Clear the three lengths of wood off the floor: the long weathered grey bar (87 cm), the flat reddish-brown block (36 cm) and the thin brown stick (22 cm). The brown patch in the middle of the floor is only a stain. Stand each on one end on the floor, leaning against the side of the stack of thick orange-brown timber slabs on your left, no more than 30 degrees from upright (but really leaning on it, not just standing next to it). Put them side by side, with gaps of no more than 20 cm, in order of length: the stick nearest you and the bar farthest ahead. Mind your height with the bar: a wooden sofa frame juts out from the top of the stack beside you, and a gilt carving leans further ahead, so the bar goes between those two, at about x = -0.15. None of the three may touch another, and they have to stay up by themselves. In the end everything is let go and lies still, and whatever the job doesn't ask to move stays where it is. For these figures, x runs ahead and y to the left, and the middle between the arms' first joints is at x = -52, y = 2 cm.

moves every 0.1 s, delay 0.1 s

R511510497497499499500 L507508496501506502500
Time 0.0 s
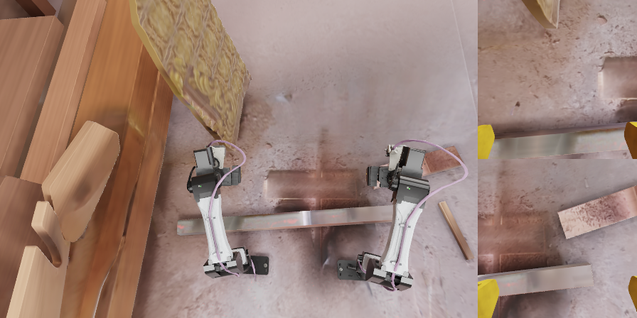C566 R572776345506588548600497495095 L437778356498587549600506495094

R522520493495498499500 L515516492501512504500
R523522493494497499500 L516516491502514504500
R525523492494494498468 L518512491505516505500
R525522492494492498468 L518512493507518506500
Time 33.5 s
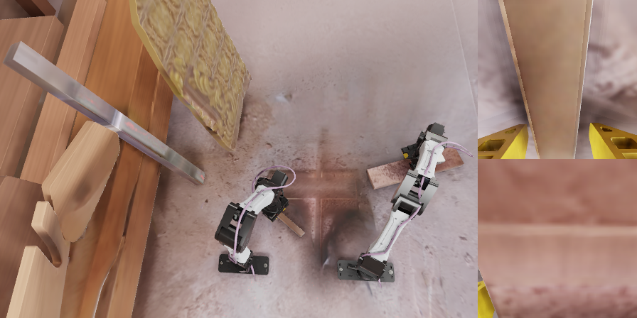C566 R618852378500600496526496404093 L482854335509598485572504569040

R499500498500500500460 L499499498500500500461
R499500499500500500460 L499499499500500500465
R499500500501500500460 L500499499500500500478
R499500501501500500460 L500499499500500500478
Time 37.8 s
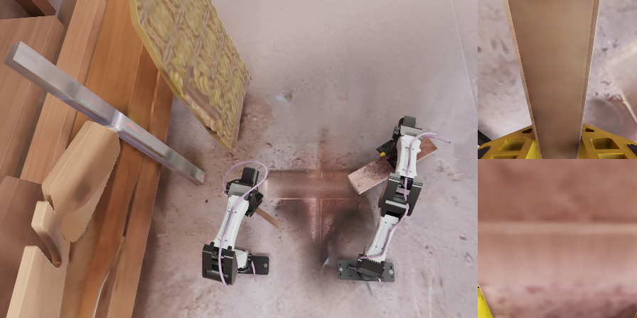C566 R591840379499600493553495415083 L455825336497600504560499580023

R459496497501486502490 L451488484502495514490
R460496496500486502490 L451488484502495515490
R460496497500486501490 L451488484503495516490
R460498496500486501490 L451489485502495516490
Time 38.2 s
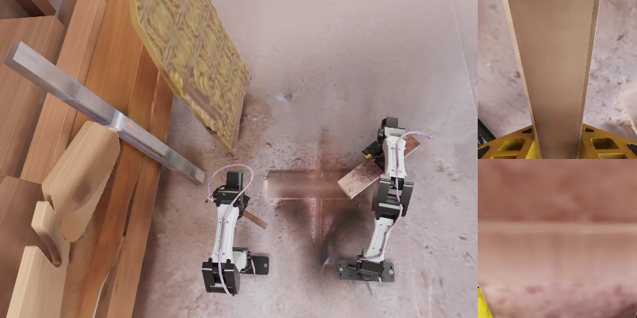C566 R580839378499600493563495422083 L442821333487599509554500584023

R459498494500485501490 L451490485502495517490
R459498493500485501490 L451491485502495517490
R462498493500486501490 L454492486502495517490
R460498493500485501490 L453492487503494518490
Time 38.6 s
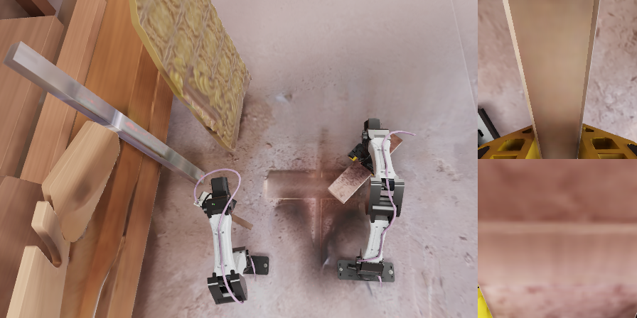C566 R565839377500600493574495433083 L426815329471595513545501589023

R458499492500484501490 L453492489503494518490
R462499492500485501490 L456493492503495517490
R460499490500485501490 L456491492503494518490
R459499490500484501490 L454490493504494519490
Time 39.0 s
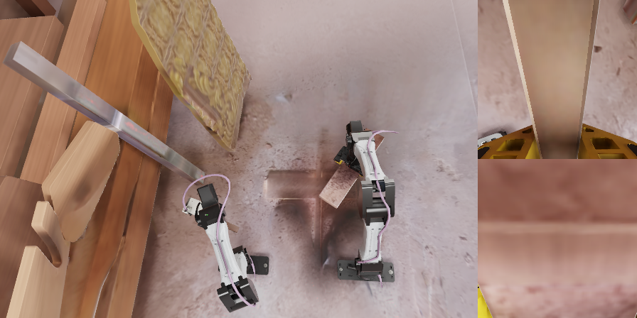C566 R552839375501600494583496445083 L414813325457589514538503593023

R464499490500486500490 L458491493503494518490
R462500489500485500490 L457489493504494519490
R461501488500485500490 L456488493504494520490
R466501488500486500490 L459489493503493518490
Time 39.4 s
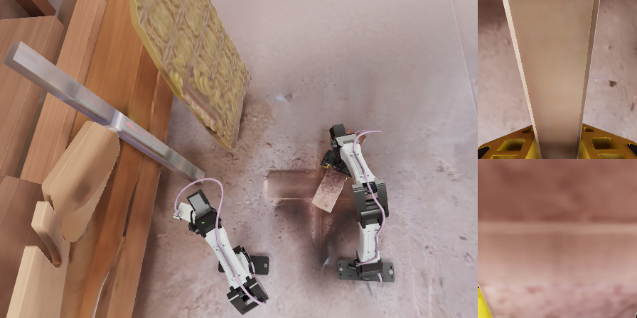C566 R539839373502600494590496458083 L402810321444582514530504595023

R464501488500485500490 L458488492503493519490
R462501488501485500490 L456488491503493520490
R467501488501486500490 L459489491503493519490
R464502487501486499490 L458488491504493521490
